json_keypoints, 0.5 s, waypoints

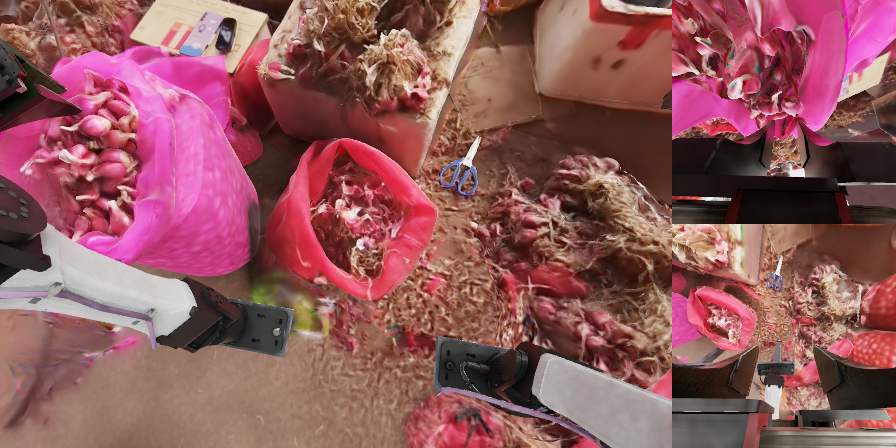R 279 -280 631, 51 -2 -86, -1 -100 2, 87. L 278 482 525, 15 12 -98, 69 70 19, 35. Camera 59 4 871, 26 13 -96, 17 -98 -8
{"right": {"points": [218.3, -277.0, 734.5, 280.1, -226.1, 630.3, 278.5, -333.1, 632.1]}, "left": {"points": [260.0, 467.6, 643.1, 297.1, 501.6, 530.7, 259.1, 462.9, 520.1]}}

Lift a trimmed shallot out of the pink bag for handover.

{"left": {"points": [272.7, 482.4, 608.1, 311.0, 517.7, 496.5, 272.9, 479.5, 485.0]}}
